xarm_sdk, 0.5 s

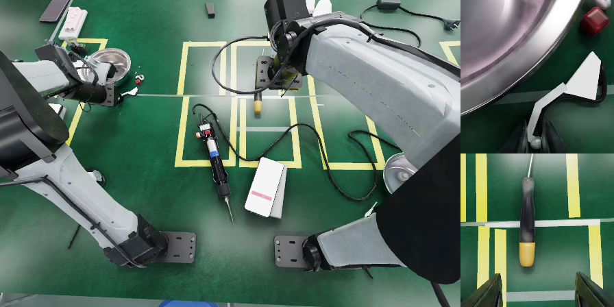R 418 -89 153, 49 2 -87, 0 -100 -3, 56. L 459 418 14, 49 -8 -87, -12 -99 2, 13. Camera 53 4 559, 36 3 -93, 3 -100 -2
right.set_servo_cartesian([418.3, -89.3, 152.6, -178.2, -29.6, -1.0])
right.set_gripper_position(481)
left.set_servo_cartesian([459.0, 418.0, 14.4, 178.4, -29.7, -6.2])
left.set_gripper_position(113)

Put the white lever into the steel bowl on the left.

right.set_servo_cartesian([418.2, -89.3, 152.6, -178.2, -29.6, -1.0])
right.set_gripper_position(487)
left.set_servo_cartesian([463.6, 419.2, 100.7, 179.2, -31.0, -6.5])
left.set_gripper_position(91)
